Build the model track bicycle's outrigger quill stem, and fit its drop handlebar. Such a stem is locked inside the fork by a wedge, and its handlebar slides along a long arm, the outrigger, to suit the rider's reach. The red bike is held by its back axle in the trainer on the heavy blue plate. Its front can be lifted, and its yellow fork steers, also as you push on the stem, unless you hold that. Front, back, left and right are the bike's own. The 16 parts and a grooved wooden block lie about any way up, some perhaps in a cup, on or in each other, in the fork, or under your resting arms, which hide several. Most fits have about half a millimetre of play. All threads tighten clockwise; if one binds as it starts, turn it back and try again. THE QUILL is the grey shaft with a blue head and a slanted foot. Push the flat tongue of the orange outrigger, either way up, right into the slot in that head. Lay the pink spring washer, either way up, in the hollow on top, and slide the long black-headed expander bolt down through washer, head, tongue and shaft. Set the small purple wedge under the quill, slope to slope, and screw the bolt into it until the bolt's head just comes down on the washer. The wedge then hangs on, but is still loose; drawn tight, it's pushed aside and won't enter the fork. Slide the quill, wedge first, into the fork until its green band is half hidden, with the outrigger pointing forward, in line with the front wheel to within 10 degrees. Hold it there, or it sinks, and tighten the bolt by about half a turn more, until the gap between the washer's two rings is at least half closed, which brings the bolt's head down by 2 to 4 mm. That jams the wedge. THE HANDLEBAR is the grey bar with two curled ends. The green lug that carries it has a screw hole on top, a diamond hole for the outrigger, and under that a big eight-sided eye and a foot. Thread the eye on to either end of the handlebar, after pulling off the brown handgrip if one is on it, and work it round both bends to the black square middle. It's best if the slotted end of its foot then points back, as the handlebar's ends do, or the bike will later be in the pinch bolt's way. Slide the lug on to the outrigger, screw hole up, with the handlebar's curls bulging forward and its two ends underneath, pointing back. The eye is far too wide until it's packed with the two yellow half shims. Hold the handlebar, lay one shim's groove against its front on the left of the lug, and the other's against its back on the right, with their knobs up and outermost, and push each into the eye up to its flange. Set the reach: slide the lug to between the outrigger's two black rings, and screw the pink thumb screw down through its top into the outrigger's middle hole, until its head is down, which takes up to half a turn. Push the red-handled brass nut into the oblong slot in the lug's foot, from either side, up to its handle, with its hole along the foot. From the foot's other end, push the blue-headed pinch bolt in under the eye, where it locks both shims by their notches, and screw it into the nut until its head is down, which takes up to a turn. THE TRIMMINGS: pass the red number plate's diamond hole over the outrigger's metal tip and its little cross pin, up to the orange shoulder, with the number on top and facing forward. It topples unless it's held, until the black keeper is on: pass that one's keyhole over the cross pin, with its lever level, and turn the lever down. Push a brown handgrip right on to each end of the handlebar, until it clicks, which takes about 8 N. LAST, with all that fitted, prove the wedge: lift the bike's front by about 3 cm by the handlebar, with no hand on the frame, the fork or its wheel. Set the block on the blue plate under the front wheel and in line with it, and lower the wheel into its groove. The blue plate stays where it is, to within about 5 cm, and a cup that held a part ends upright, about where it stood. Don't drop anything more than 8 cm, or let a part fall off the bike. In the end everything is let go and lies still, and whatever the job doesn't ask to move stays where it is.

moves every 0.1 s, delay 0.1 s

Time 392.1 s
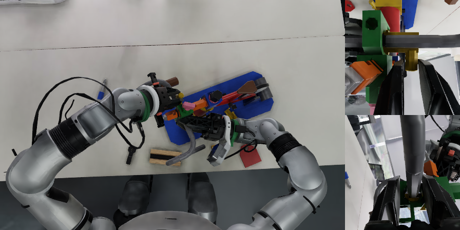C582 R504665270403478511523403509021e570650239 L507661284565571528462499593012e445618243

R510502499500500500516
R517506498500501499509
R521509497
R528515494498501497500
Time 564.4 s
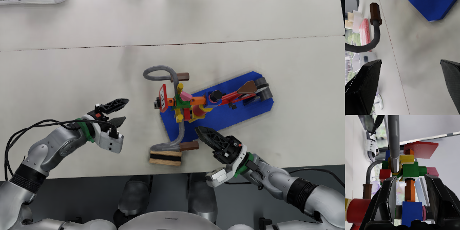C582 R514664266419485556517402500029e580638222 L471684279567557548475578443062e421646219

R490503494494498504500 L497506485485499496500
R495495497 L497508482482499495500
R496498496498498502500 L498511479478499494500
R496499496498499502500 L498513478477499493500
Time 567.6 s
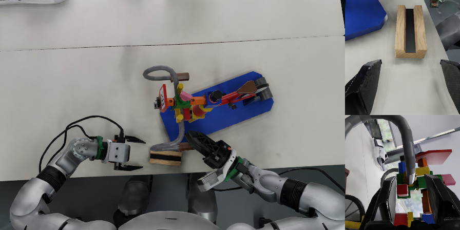C582 R510666264418487556521403509029e579642224 L480708251586551491491499400062e424661220

R496499504501499497500 L508503499
R492498506502498494500 L515506498501501500500
R491497507502498494500 L517507498
R492498506501498496500 L515507499
R492498505 L512506499
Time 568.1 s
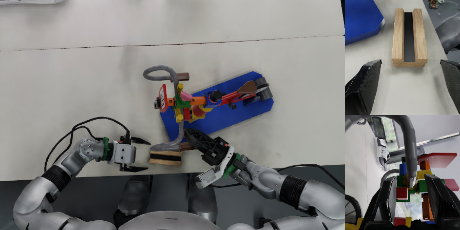C582 R508666265416491554515402508029e579642225 L485709250586550491490499401062e425663221

R493498505 L511506499
R495499506501500499500 L509505499
R496498505 L508504500
R496498505 L507504500
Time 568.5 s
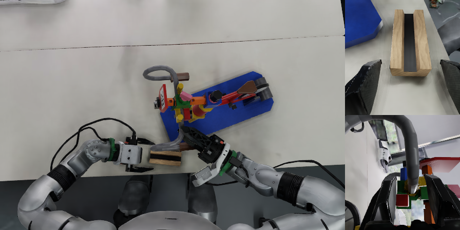C582 R505666266415493553514401509029e578643227 L488711249586550491490499401062e426665222

R495498505 L508504500
R495498505 L508504499
R497498505 L505503500
R499498504 L503501500
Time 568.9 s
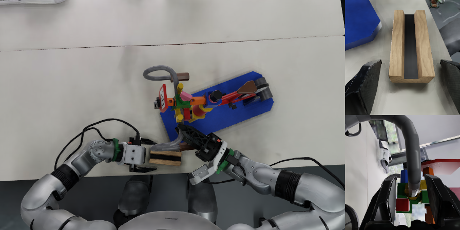C582 R504666267415493553514401509029e577643228 L490712249586550491490499401062e427666222

R500498503
R500498502
R500498502
R500498501
hold
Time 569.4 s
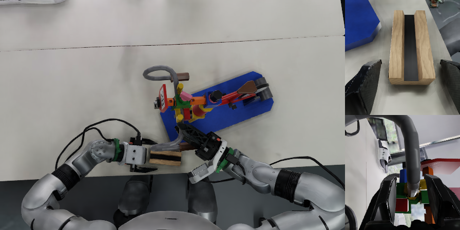C582 R504665268416493553514401508029e577643228 L490712249586550491490499401062e427666222

hold
hold
hold
R500499501500500499471 L500500500500500499460
R499499501500500499471 L500500500500500499460
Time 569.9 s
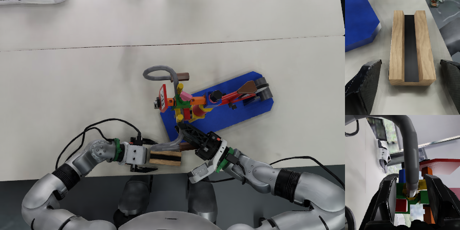C582 R504665268416492553514401508022e577643228 L491713249586551490489499401055e427666223

R500499500500500500486 L500500500500500500460
R500499500500501500489 L499500500500500500462
R500499500500500500489 L499500499500500500462
R500499500500500500489 L499500500500500500462
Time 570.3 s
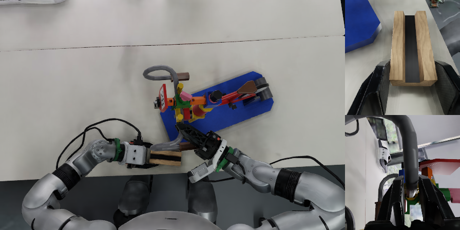C582 R503665268416493553513401508012e577643228 L491712249586550491489499401040e427666223

L500500500
hold
hold
L498496500
L496491500
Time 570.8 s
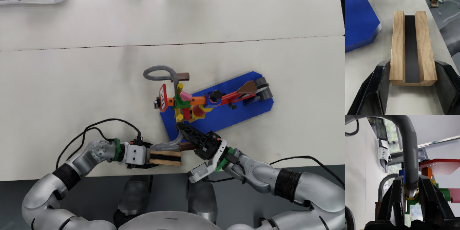C582 R503665268416493553513401508012e577643228 L491712249586550491489500401040e427666222

L494485503500497499490
L493481507500494498490
L491483514500488498490
L490487520500483497490
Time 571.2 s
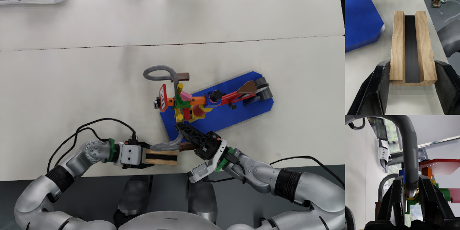C582 R503665268415493553513401508012e577643228 L487708250586551494493499400040e425662221

L487489523499480498490
L485490524499479498490
R500499500 L481490523500478499490
R501499500500499501490 L480490522500478499490
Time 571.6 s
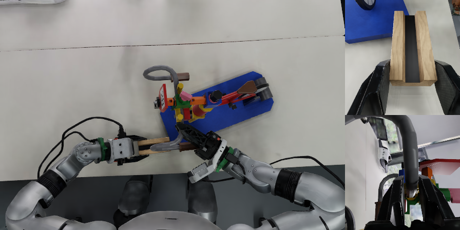C582 R503665268415493553513401508012e577643228 L482706257585550513517498401040e423659218

R503497499500498502490 L492494523500483500490
R504495498500497503490 L507498523500487500490
R506493498501496504490 L509501515500493500490
R508491499501495505490 L504500507500496500490
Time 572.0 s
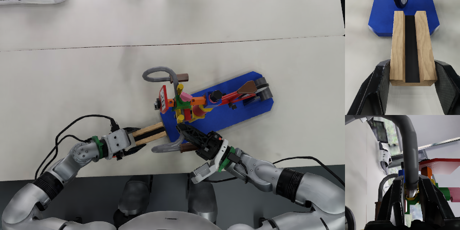C582 R504664268414492550514402510012e578642228 L480705264581550530535498406040e422657217

R510490499502494505490 L500500503
R511489499502494506490 L501499502
R511489499501494506490 L501499502
R512488500501494507490 L501498502
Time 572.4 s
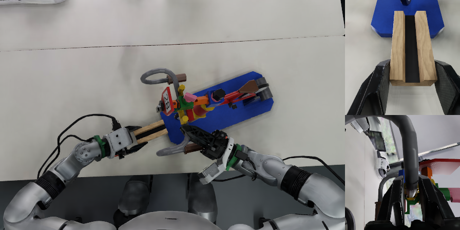C582 R507662266411488543519402511012e578641226 L481705265580551531537498407040e422658218

R512488500502494507490 L500498502
R512489501502495507490 L500498501
R509492501501497505490
R508492502501498504490
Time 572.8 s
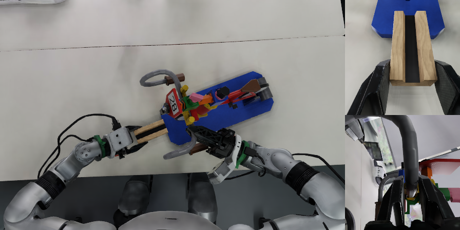C582 R510659266408481535525404512012e578640226 L481705265580550531538498407040e422658218

R508492502501497504490
R508492502501498504490
R508493502501498505490
R508493502501498505490
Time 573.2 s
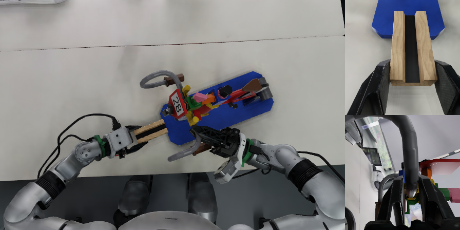C582 R512658265407479531526404513012e578640226 L481705265580550532538498407040e422658218

R507493503501498504490
R505494503501499503490
R504495503501501503490
R503496503501501503490
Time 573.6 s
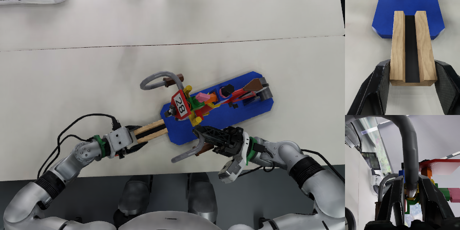C582 R513657265407476528528405513012e578640227 L481704265580550532538498407040e422658218

R502496504
R502496504
R502496504
R502496503
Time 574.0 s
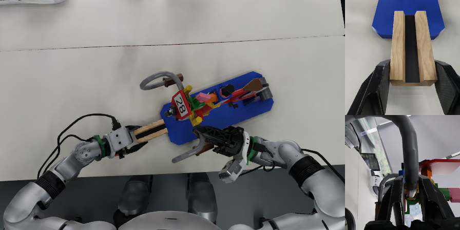C582 R514657265407475527529405513012e578640227 L481704265580550532538498407040e422658218

R501497503
R501498502
R501499502
hold
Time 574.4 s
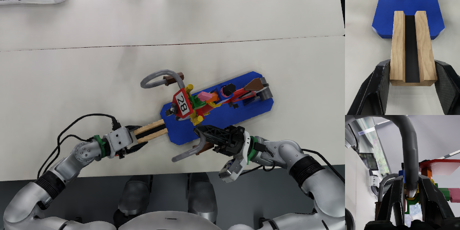C582 R514656265408474528531406513012e578640227 L481704265580550532538498407040e422658218

hold
hold
hold
L511504506501502501490
L521508511501504501490
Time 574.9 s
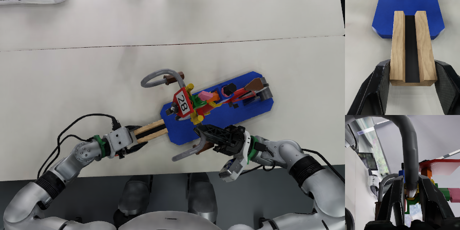C582 R514656266408473528531406513012e578640227 L481704265581550532538498407040e423659219

L526513513501504502490
L525516511500503503490
L527513511500502503490
L527510511
